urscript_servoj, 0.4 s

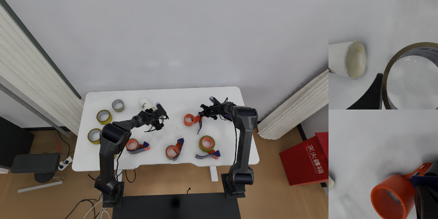R joints -6 137 -76 68 37 -33, 445 -233 72, 27 52 -81, -42 -70 -58, 0. L joints -29 117 -66 2 15 26, 386 70 150, 36 -24 -90, -82 -54 -18, 83. Camera -100 35 1180, 47 -1 -88, -6 -100 -2
servoj([-0.1014, 2.3990, -1.3226, 1.1784, 0.6396, -0.5821]) # right
rq_move(255) # right
servoj([-0.5012, 2.0471, -1.1549, 0.0355, 0.2541, 0.4607]) # left
rq_move(85) # left

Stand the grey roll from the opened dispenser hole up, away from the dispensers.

servoj([-0.1016, 2.4419, -1.3092, 1.1464, 0.6039, -0.5709]) # right
servoj([-0.2931, 1.9567, -0.8523, 0.2555, -0.0144, 0.3784]) # left
rq_move(151) # left
